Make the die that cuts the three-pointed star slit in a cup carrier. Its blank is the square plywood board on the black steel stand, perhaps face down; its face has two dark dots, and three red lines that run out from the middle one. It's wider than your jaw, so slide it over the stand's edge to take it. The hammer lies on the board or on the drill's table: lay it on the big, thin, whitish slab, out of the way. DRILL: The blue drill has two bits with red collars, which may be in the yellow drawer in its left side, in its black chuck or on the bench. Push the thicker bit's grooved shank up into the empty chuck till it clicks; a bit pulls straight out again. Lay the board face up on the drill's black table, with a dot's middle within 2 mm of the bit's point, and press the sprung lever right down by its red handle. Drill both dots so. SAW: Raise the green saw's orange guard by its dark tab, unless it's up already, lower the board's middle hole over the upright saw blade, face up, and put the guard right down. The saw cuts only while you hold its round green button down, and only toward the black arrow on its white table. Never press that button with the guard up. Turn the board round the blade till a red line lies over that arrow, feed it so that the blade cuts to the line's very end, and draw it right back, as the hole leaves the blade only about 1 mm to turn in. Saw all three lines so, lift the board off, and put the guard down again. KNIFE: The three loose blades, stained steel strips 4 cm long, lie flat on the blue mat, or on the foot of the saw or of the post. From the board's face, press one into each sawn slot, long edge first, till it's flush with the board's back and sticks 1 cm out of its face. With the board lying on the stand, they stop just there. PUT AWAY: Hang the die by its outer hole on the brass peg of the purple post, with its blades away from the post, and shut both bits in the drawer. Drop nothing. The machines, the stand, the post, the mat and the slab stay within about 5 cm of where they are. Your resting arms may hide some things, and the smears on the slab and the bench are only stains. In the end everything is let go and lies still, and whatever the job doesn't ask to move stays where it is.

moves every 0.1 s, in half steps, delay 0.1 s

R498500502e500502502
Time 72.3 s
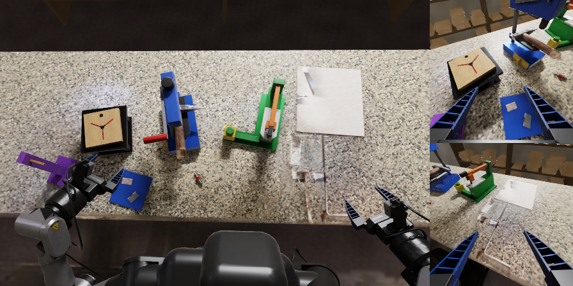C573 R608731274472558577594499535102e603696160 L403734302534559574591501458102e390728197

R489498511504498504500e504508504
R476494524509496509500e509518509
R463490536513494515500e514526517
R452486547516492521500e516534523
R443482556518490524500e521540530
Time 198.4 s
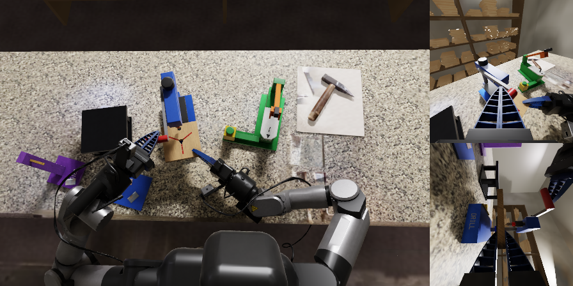C573 R474743316421501561499400501014e590715266 L450706319555524580582501443000e386726217

L500530496
L500532498
L500534498
L500532498
L500538498
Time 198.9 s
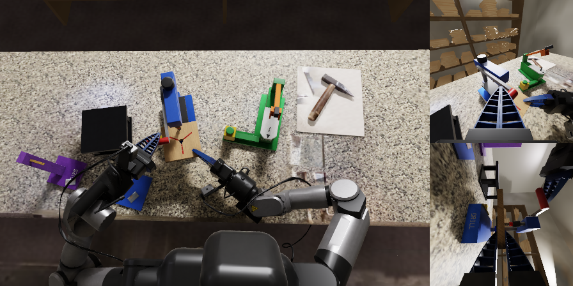C573 R474743316421501561499400501014e590715266 L450708319556523580582501443000e388729214

L500544498492502503500
L500550496490502503500
L500548496488500501500
L500554496488500503500
L500558496486500503500
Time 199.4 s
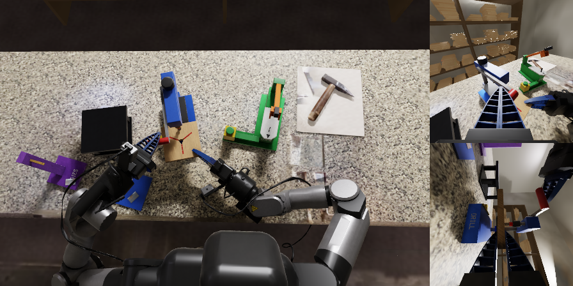C573 R474743316421501561499400501014e590715266 L450708319556520580582502442000e389731213

L500562496486500503500
L500564496486500503500
L500568496486500503500
L500572498484500505500
L500576498484500505500
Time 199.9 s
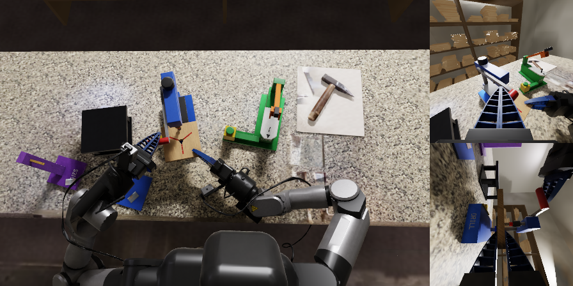C573 R474743316421501561499400501014e590715266 L450708319556518581582502443000e389731213

L500580498484500505500
L500584498484500505500
L500586498484500503500
L500590498484502503500
L500594498484502505500
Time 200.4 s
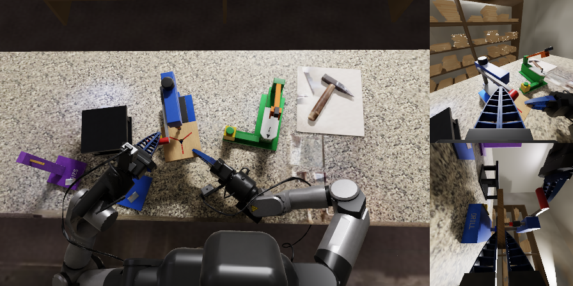C573 R474743316421501561499400501014e590715266 L450708319556518581582502443000e389731213

L498596498484500505500
L498596498486500505500
L498596498484500505500
L498596496484500503500
L500596496484500503500
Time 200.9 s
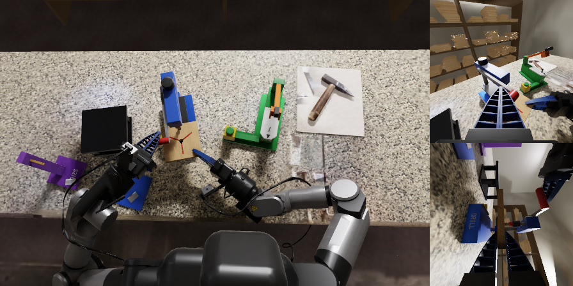C573 R474743316421501561499400501014e590715266 L450708320556518581582503443000e389731213

L500596496484500503500
L500596496484502505500
L500500500500500500500
L500500500500500500500
L502472502515504511500
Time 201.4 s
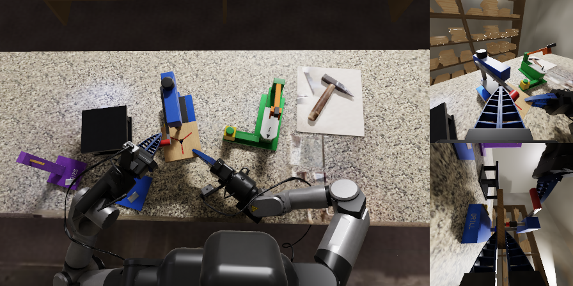C573 R474743316421501561499400501014e590715266 L450710320556520581582502443000e390731212

L502522498
L500512500
L500510500
L500508500e500500498
L500502500500500500500e500500500
L500498500e500500500
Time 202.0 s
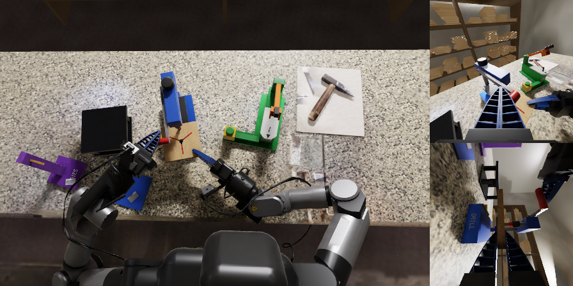C573 R474743316421501561499400501014e590715266 L451708321556518581581506442000e389731214

Le500500500
L500506498
L500508498
L500508498
L500510498
L500510498
L500510498
L500510498
L500510498
L500508498
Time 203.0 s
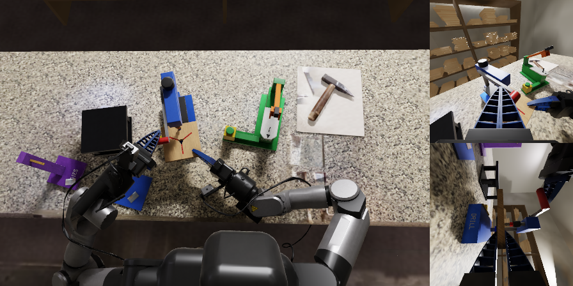C573 R474743316421501561499400501014e590715266 L451708321556517581581507442000e389731214

L500506500
hold
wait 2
L500506498
L500510498496500500500
L500508498
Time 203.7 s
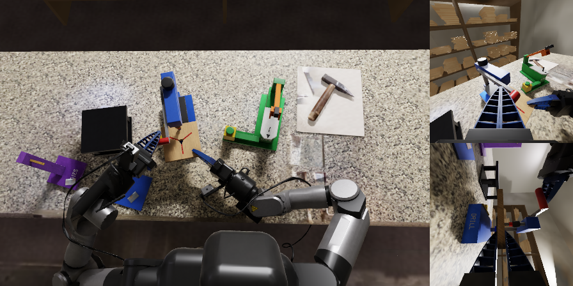C573 R474743316421501561499400501014e590715266 L451709320556518581581506442000e389731213

L500508498496500498500
L500510496496500498500
L500510496496500500500
L500508498496498500500
L500508498494498499500
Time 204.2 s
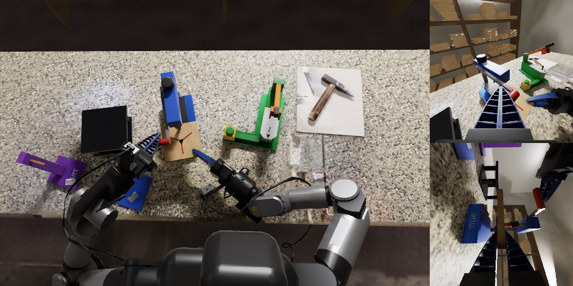C573 R474743316421501561499400501014e590715266 L450711320556521580581504442000e389731213

L502508496
L502510496496500500500
L502512496
L502512496494500501500
L502514496494500501500
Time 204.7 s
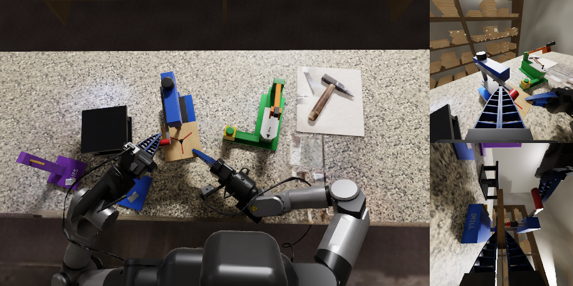C573 R474743316421501561499400501014e590715266 L450712319555523580582502443000e389730212

L502512496496502500500
L502510496496502500500
L500506498
L500504498
hold
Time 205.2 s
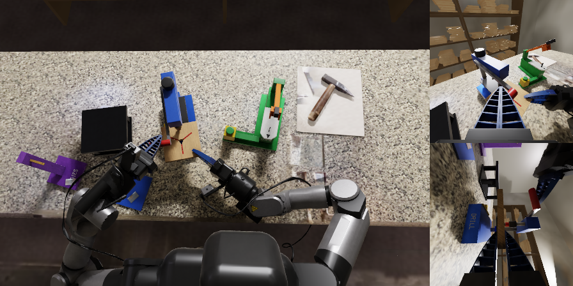C573 R474743316421501561499400501014e590715266 L450714319556525579582501442000e389730212

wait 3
L500506500
L500512500
L500512500
L500512500
L500512500
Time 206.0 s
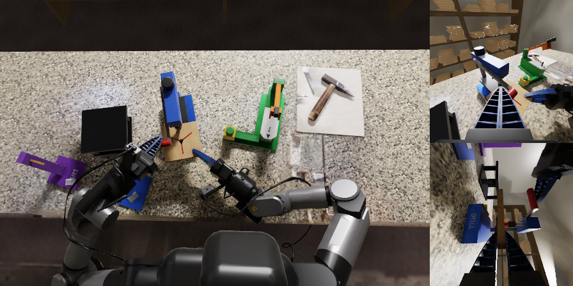C573 R474743316421501561499400501014e590715266 L450716319556525579582501442000e389731211

L500512502
L500508502
L500508500
L500510500
L498512502
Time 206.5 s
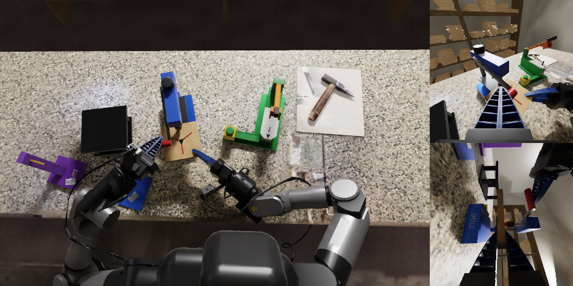C573 R474743316421501561499400501014e590715266 L450718319556525579581501442000e390732211

L498510502
L498512500
L498514500
L498518500
L498518500
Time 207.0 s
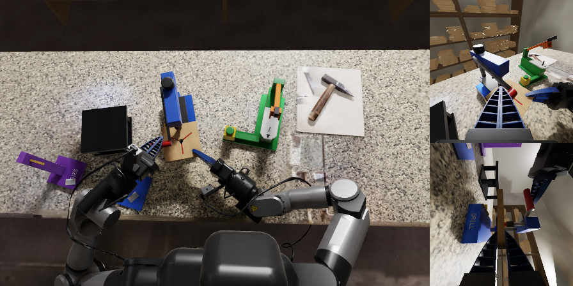C573 R474743316421501561499400501014e590715266 L450718319556524579581501442000e390732210

L498518500
L498518500
L498518500
L498518500
L498518500
L498518500
L498518500
L498518498
L498518498
L498518500
L498518500
L498518498
L498518498
L498506498
L498494496
L500482496
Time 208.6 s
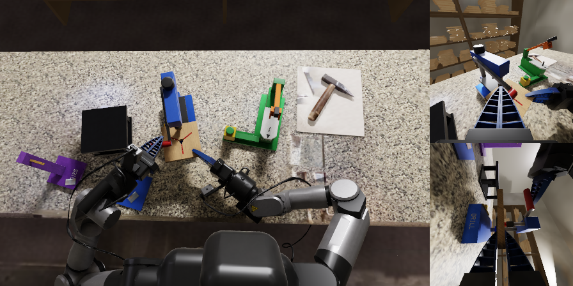C573 R474743316421501561499400501014e590715266 L450718319556525579582500442000e390732211

L502472496
L502466498
L502468498
L502476498
L502476500
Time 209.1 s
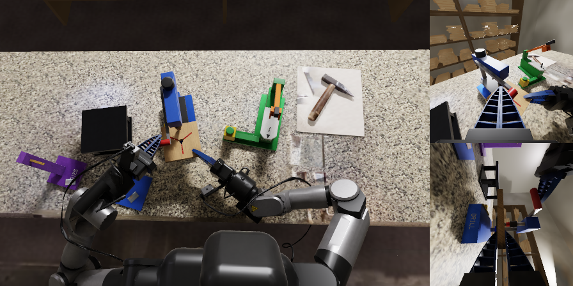C573 R474743316421501561499400501014e590715266 L450712319556526579582500442000e388728213

L502470500
L502476500
L500476500
L500472502
L500474502
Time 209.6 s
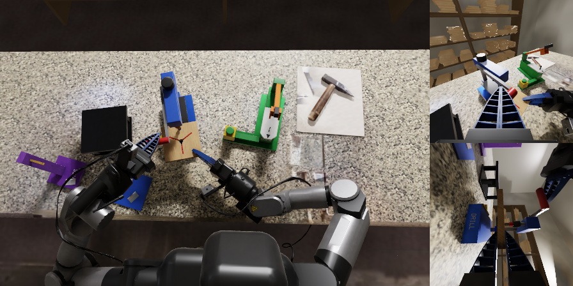C573 R474743316421501561499400501014e590715266 L450707319556526579582500442000e386726215

L500476502
L500472504
L500468504
L500468504
L502478502
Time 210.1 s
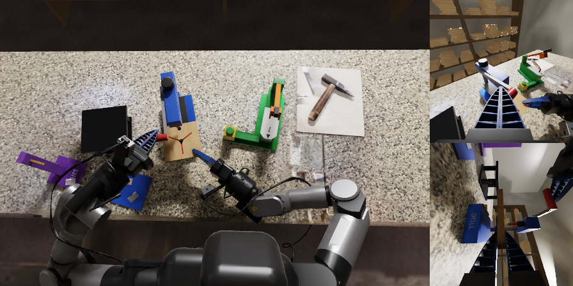C573 R474743316421501561499400501014e590715266 L450702319556527578582500442000e384722219

L502484502
L500488500
L500488500
L500488500
L502490502
L502490502
L502490500
L500490500
L500490500
L502492500
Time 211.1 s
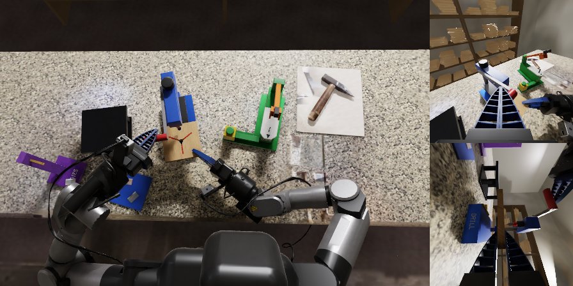C573 R474743316421501561499400501014e590715266 L450701319556527579582500442000e384720219

L502492502
L502492502
L502492500
L500492500
L500492500
L500494500
L502494502
L502494502
L502492500
L500492500
L500492500
L502492500
L502492500
R500498496 L502492500
R499494494 L502492500
R499494494 L502492500
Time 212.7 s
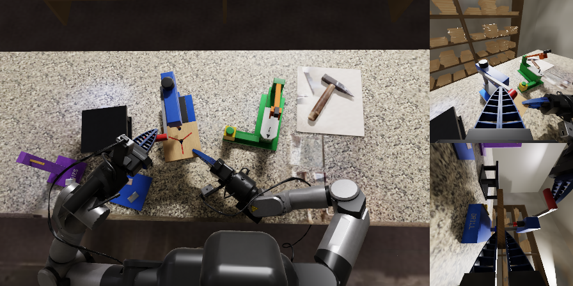C573 R474743315421501561499400501014e590715266 L450701319556527579582500442000e384721220

R499492494 L500494502
R499492494 L500496502
R499492492
R499494488
R501494484
